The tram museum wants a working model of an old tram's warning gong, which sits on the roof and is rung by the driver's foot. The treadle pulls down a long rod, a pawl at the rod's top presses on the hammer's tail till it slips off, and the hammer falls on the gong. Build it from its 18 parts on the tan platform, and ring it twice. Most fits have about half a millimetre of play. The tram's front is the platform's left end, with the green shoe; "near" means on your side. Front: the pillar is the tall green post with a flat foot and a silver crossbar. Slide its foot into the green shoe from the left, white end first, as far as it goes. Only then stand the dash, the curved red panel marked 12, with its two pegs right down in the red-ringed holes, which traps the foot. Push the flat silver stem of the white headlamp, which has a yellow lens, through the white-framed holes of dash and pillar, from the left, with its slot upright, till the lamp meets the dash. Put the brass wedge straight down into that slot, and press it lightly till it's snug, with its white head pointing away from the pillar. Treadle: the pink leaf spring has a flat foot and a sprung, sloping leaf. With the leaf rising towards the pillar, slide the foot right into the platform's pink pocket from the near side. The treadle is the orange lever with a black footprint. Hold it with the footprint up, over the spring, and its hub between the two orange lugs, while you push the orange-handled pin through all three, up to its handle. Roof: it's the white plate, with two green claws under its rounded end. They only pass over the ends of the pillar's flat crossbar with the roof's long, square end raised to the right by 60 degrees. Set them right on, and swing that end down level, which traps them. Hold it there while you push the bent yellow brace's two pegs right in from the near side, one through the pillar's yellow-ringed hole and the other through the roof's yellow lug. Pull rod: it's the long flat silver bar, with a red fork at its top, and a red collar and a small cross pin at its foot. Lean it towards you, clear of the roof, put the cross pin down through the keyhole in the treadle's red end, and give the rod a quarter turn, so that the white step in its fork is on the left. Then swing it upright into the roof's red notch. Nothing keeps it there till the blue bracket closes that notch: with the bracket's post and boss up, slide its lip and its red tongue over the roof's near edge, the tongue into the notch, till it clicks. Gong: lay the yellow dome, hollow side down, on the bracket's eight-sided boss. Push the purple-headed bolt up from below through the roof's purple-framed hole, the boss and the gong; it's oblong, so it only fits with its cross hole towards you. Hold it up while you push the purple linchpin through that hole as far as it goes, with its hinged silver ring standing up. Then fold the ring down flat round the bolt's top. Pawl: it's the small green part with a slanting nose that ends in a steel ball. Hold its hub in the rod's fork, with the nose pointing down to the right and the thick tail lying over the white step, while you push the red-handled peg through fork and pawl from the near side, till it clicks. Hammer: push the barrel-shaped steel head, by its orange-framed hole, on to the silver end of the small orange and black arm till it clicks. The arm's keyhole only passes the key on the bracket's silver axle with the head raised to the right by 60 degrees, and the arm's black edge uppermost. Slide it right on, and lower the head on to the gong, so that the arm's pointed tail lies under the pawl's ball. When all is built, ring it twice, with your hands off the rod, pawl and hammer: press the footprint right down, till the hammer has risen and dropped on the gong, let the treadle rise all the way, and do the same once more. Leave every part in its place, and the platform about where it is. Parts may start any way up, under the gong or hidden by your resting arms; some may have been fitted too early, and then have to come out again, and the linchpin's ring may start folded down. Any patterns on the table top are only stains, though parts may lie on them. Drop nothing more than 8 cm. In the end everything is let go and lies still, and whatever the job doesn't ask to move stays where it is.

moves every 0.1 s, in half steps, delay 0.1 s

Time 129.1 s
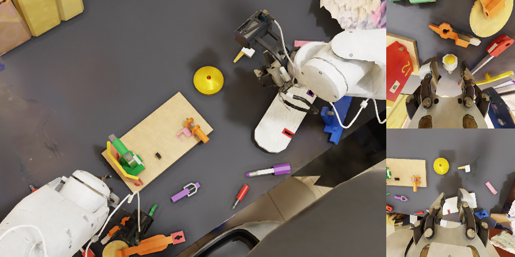C575 R537709338465587536572501569029e635635302 L448745267494600505449501414048e441613227

L498514499
L496514499
L497516500
L498516499
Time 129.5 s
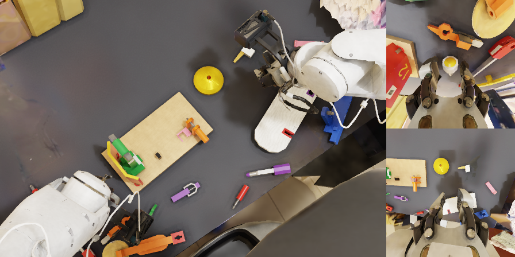C575 R537709338465587536572501569029e635635302 L447748267494600505449501414048e441615227

L498508499
L497504500
hold
hold
